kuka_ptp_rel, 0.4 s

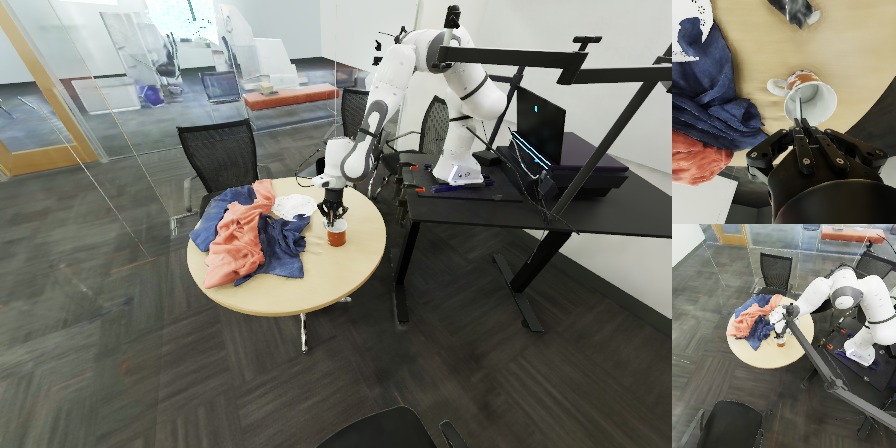R joints 27 44 4 -114 42 166 -91, 535 304 114, 7 26 -96, -98 19 -2, 10. Camera 454 1101 808, 6 -75 -66, -100 -8 0

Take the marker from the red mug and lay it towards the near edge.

PTP_REL {A1 7.72, A2 -6.71, A3 -7.28, A4 -6.60, A5 -7.87, A6 -3.04, A7 8.87}
GRIP(0.2)
